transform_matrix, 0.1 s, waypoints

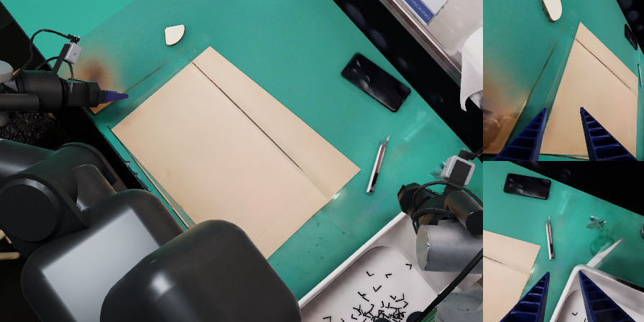R 480 -140 215, 39 25 -89, 46 -89 -5, 42. L 134 462 75, 71 -25 -66, 34 -70 63, 48. Camera 142 7 1149, 11 13 -98, 78 -63 0
right matrix: 0.801 0.456 0.388 0.480 0.387 -0.889 0.246 -0.140 0.457 -0.046 -0.888 0.215; gripper: 0.042
left matrix: 0.618 0.343 0.707 0.134 0.673 -0.695 -0.251 0.462 0.405 0.631 -0.661 0.075; gripper: 0.048

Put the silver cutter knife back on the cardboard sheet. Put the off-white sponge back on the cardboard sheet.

right matrix: 0.805 0.493 0.330 0.496 0.437 -0.869 0.232 -0.103 0.401 -0.042 -0.915 0.169
left matrix: 0.629 0.342 0.698 0.193 0.579 -0.805 -0.127 0.482 0.519 0.485 -0.704 0.072; gripper: 0.053
